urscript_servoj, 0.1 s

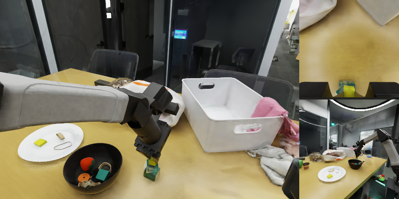R joints -21 119 96 -34 -4 -10, 458 -171 76, 52 -12 -84, -18 -98 3, 17. Camera 90 -300 483, 83 32 -46, 37 -93 1
servoj([-0.3682, 2.0783, 1.6683, -0.6009, -0.0764, -0.1759])
rq_move(197)

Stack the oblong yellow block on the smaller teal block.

servoj([-0.3614, 2.0778, 1.6515, -0.5984, -0.0744, -0.1687])
rq_move(255)
